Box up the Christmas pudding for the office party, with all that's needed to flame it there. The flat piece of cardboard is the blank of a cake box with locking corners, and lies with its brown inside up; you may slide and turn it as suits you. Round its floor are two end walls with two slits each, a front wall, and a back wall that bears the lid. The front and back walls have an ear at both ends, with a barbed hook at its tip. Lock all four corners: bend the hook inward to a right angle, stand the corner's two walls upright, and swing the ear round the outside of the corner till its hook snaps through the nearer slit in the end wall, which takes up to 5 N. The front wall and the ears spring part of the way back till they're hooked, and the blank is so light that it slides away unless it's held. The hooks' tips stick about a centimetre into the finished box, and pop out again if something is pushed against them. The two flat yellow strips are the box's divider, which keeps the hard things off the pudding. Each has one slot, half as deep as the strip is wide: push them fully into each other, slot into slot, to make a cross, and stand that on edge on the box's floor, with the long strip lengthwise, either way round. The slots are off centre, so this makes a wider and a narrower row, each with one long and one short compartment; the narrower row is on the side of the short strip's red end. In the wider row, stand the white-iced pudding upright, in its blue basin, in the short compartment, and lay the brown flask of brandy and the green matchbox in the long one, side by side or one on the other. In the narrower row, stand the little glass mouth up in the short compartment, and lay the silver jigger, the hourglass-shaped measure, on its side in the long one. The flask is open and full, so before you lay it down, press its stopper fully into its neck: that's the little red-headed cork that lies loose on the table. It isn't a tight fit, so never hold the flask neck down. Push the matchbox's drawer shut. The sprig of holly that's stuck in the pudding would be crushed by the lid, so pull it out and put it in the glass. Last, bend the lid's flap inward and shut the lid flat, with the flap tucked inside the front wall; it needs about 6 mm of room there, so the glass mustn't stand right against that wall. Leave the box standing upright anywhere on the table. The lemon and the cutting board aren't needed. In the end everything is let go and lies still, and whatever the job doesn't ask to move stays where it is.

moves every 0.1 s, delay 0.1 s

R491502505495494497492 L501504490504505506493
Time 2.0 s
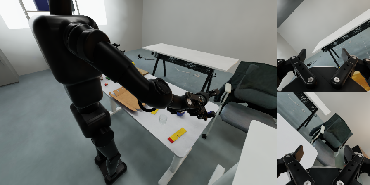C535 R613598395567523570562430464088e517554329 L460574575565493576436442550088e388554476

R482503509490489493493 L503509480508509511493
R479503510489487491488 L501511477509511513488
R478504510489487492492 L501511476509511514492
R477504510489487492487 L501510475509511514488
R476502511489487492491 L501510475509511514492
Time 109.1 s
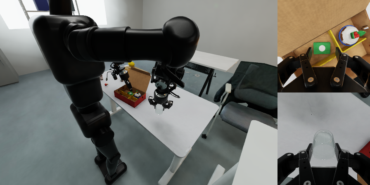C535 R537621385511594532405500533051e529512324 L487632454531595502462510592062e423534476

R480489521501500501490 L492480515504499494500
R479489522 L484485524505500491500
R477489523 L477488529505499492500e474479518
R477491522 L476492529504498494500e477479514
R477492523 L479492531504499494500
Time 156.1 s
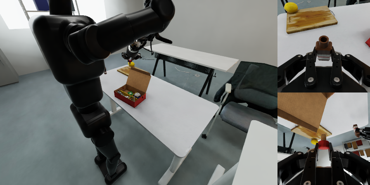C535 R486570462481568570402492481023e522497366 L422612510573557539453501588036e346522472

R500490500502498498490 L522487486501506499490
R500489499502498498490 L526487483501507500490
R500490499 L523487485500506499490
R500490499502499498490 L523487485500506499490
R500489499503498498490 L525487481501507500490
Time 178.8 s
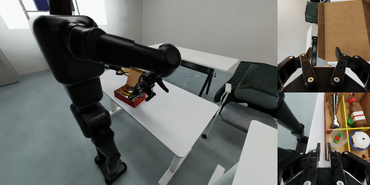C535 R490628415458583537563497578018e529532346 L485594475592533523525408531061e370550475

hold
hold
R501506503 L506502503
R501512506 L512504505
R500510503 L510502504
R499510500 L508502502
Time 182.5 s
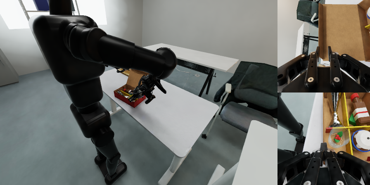C535 R490634416457582537562497578003e527535350 L485593476587546518535417543026e371547477

L504492504488500510514
L505491504488500509510
L504493506488499510515
L504493506488499510510
L504494504494500505506
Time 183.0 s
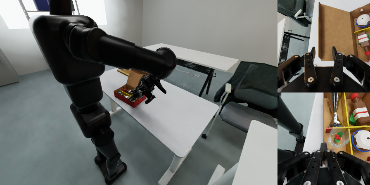C535 R490634416457582537562497578003e527535350 L486591477577563506548436560045e375541482

L503496502
hold
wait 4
Re501490512
Re501481523
Re498478529
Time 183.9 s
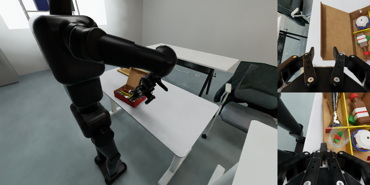C535 R490634416457582538563497577003e528534351 L487590478574567503551441563051e378539483

Re495479531
Re493482531
hold
hold
hold
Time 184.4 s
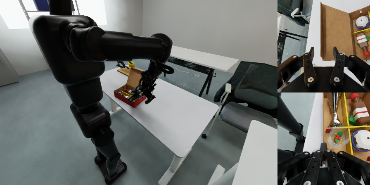C535 R490634416457582537562497578003e525525364 L487590478574567503551441563051e378539483

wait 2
L507506503497500502496
L515512506494500504500
L518512506496500503493
L516510502498500501495
L509507500e512495503
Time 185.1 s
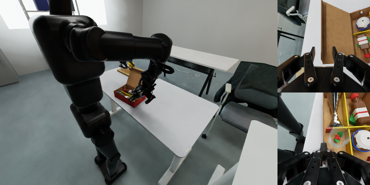C535 R490634416457582537562497578003e525525364 L491594480572570499553447566046e383541484

L507506500e509493504
L507505504
L507505502
L505504500
L503502501501500500460
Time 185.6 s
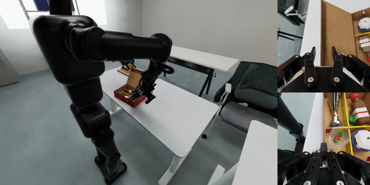C535 R490634416457582537562497578003e525525364 L495597480571570498553448567044e388540484

L501501502501500500460
L501500502500500500470
L500500502500499500489
hold
hold
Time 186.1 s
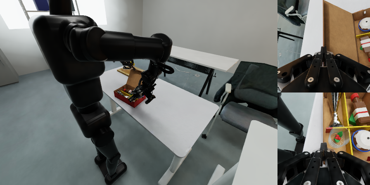C535 R490634416457582537562497578003e525525364 L496598480571570498553448567003e389541484

hold
L499501500506500496497
L499501500511500491497
L498501498512500490497
L498501498512500490497e489506496
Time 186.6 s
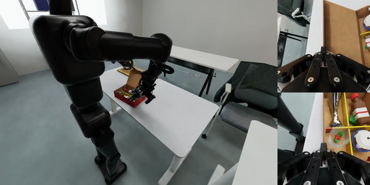C535 R490634416457582537562497578003e525525364 L496598480577564505548437561003e386543483

L498502499513500490497e490507496
L498501499513501490497
L498501498512500489497
L499502499512500489497
L499502499512500490497
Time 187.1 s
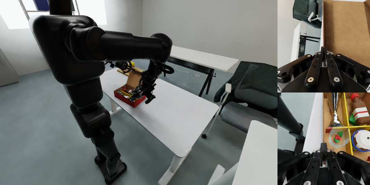C535 R490634416457582537562497578003e525525364 L495598479586548517536418545003e382547480

L499502499512500490497
L500501499507500494497
hold
hold
hold
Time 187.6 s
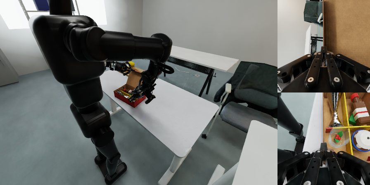C535 R490634416457582537562497578003e525525364 L495599479591533523525409531003e381552477

L500500500500500500523
L500500500500500500523
L500500500500500500517
hold
hold
hold
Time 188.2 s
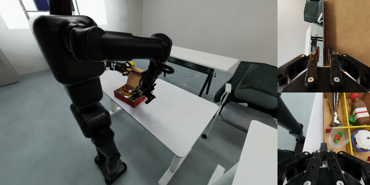C535 R490634416457582537562497578003e525525364 L495599479591533523525409531025e380551477

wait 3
L486497503
L471494506
L469494508
L473493514502505503494
L474491521504509505494
L475489527506508506500
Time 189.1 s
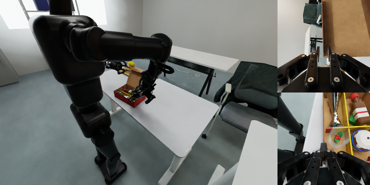C535 R490634416457582537562497578003e525525364 L484596482592535518529409529022e371544479

L481494530506510507491
L486498534506513508492
L490500530505509506495
L501509525505509505494
L510521521506513507495
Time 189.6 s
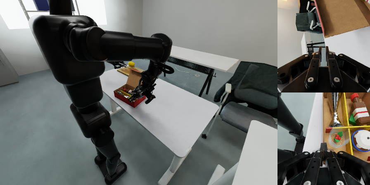C535 R490634416457582537562497578003e525525364 L476596495589545504544411515011e368532483

L511514515504508505500
L516514506503507504495
L520523500503509505495
L523524501503509504500
L517515499502507502500
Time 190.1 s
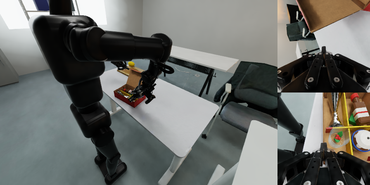C535 R490634416457582537562497578003e525525364 L482607501583555493555416500000e379537484

L514512499502505502500
L513513499502505503500
L512512498501505503500
L511509498501504502500
L509507498501503501500
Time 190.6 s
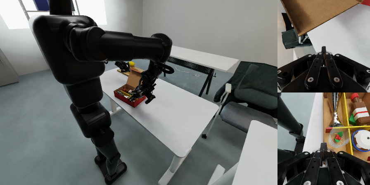C535 R490634416457582537562497578003e525525364 L488615501579559487559420492000e391541484

L507505498501503501500
L506505498501503501500
L506504499
L506505499501502501500
L505504499501503501500
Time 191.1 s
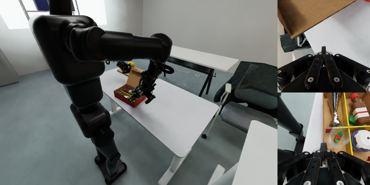C535 R490634416457582537562497578003e525525364 L490618501578561485560421489000e397543482

L504501498
L502500499
hold
hold
hold
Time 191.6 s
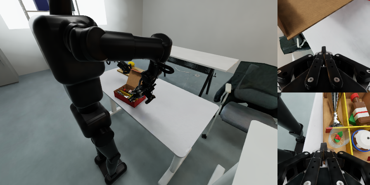C535 R490634416457582537562497578003e525525364 L491619500577562484560422487000e399544482

hold
L510497491
L519496483
L522492477
L519491478
L505483480
L493475481
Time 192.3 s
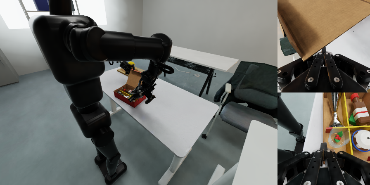C535 R490634416457582537562497578003e525525364 L499616492576562483561422486000e400543482

L483475483
L480478481
L478483479
L478485478
L477490476
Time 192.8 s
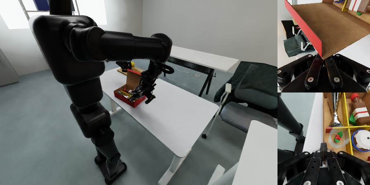C535 R490634416457582537562497578003e525525364 L493606482577562483560421486000e388537485

L477492475
L476497474
L475501474
L475505473
L476509473
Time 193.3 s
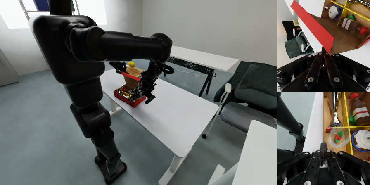C535 R490634416457582537562497578003e525525364 L481603468577561484560421486000e376533485

L477514474
L477516475
R501501499499500500514 L485512483
R501501499499500500512 L493506492
R499499501500501500508 L497502497
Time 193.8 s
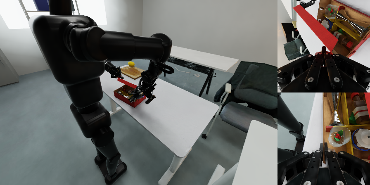C535 R491634416458583537562497578009e525524364 L472608458577562484560421486000e371535483

R497498502 L497503496
R501491499 L497503495
R505483496 L497504495
R513479489501500500508 L497504495
R519478483500500500508 L497503495
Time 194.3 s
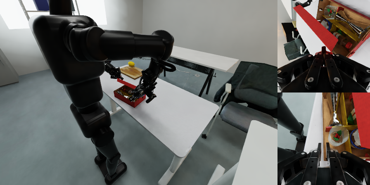C535 R492630414457583537563497578015e526521362 L471609457577562484560421486000e371536483

R524479481500501500514 L496505495
R525479482501500500510 L495507494
R518487487500500499506 L496506495
R523490495502501497515 L496505496
R529489497504500496514 L496506496
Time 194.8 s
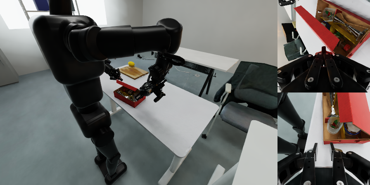C535 R502622406458583537562497578032e529512353 L470611455577561484560421486000e371537482

R532490498504501495508 L495506496
R532490499504501494515 L495508495
R533490499504501494514 L495510495
R531490500504501495509 L494510495
R519494500502500497500 L496506497
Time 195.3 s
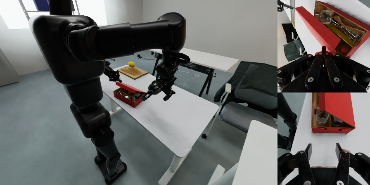C535 R517617406465583543561486578055e530509348 L469614453577561483560421486000e371538482

R515496500502500498514 L496506497
R516495500502500498514 L496506497
R516496499502501497509 L496507497
R513497500 L497506498
R511497500 L497505498
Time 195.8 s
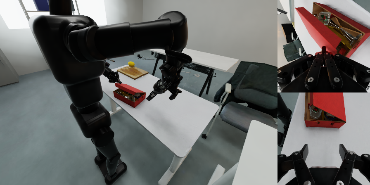C535 R525614406468583546561481577069e530508346 L468616452577561483560421486000e371540481

R509497500501500499500 L497504498
R508497500501500498500 L497504498
R508497500 L497504498
R509497501502501499500 L497504498
R507498501 L497504499
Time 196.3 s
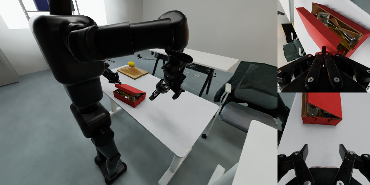C535 R529613405469583547560479577069e530508345 L468617451577561484560421486000e371540481

R503500500 L498503499
L498502499
L498502499
L498502499
L498502499
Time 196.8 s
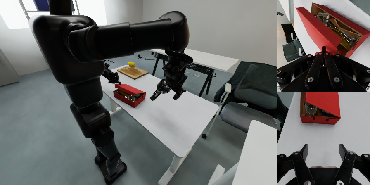C535 R530613406470582548560477577069e530508345 L467617451577561483560421486000e371540481

hold
hold
hold
hold
L496506495
L492511490
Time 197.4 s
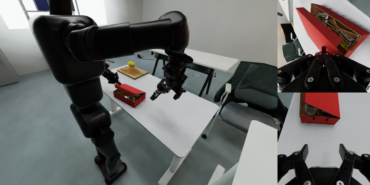C535 R530613406470582548560477576069e530508345 L467618451577562484560421486000e371541481

L493512491
L497511496
L499510498
L499510498
L499509498
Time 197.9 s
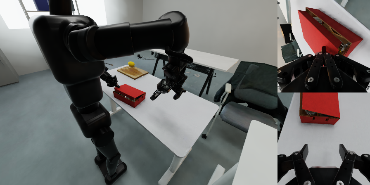C535 R530613406470582548560477576069e530508345 L464624447577562483560421486000e371544479

L499508499
L500507499
L500507499
L500505500
L500505500
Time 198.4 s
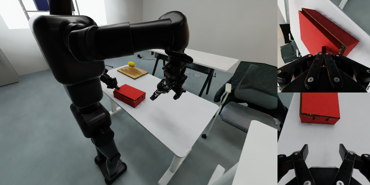C535 R530613406470582548560477576069e530508345 L464628447577562483560421486000e371547478

L500506500
L500505500
L500502500
hold
hold
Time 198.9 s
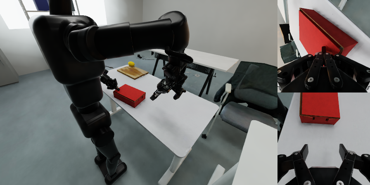C535 R530613406470582548560477576069e530508345 L464629447577562484560421486000e372548477

hold
L499489502
L499478503
L494471519500499499522
L488469534500499499522
L485474539501499500540
L487478537502499499527
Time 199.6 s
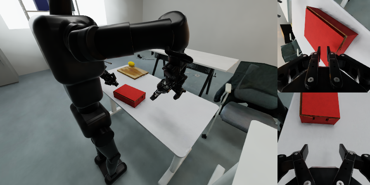C535 R530613406470582548560477576069e530508345 L459619453576562482561422488024e366538480

L488481532502499499515
L492487522
L495488518501499500525
L496488516500500499525
L496488517501500499516
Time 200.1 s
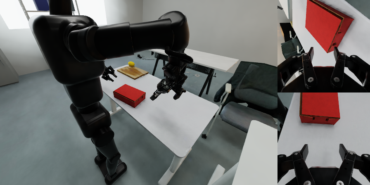C535 R530613406470582548560477576069e530508345 L454613463576563483561422487054e361528481

L496491516
L498491513
L499492511
L499493510
L499494510
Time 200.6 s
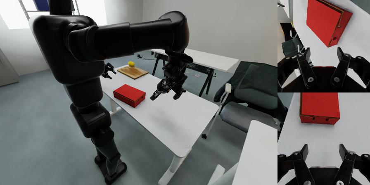C535 R530613406470582548560477576069e530508345 L451609469576563482561422487069e359523481

L499494509
L499493509
L501494507
L502496505
L502497503
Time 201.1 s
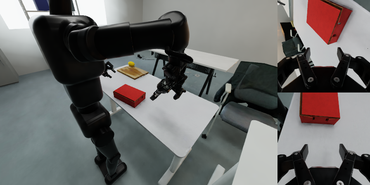C535 R530613406470582548560477576069e530508345 L450608471576563483561422487069e358521481

L502497503
L502497503
L502497503
L501498502
hold
hold
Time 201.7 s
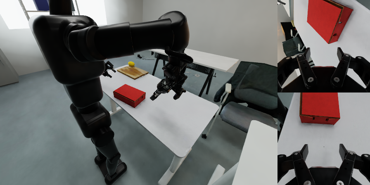C535 R530613406470582548560477576069e530508345 L450607472576562483561422487069e358521481

hold
hold
hold
hold
hold
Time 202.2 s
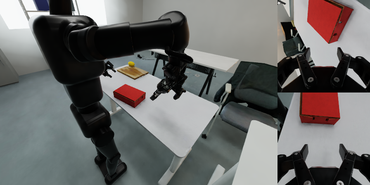C535 R530613406470582548560477576069e530508345 L450607472577562483561422487069e358521481

hold
hold
hold
hold
hold
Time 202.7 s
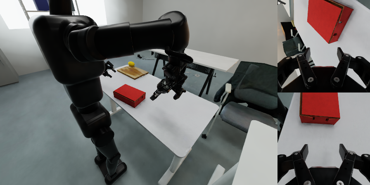C535 R530613406470582548560477576069e530508345 L450607472577562483561422487069e358521481

done
